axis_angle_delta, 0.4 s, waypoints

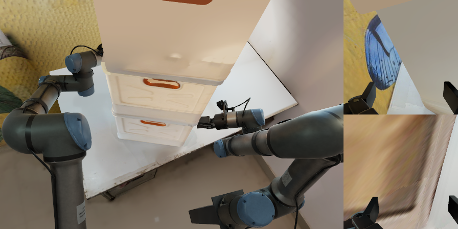R 419 -296 101, 29 77 -57, 2 -60 -80, 88. L 869 -35 170, 51 -78 -36, -84 -37 -40, 88. Camera 64 33 1002, 42 -23 -88, -24 -96 14

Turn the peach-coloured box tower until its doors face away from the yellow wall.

right position: -1.2 1.4 0.4; rotation: -0.47 -0.30 0.83 1.6
left position: 0.2 -2.5 0.2; rotation: -0.17 -0.10 -0.98 4.1; gripper: 8.8
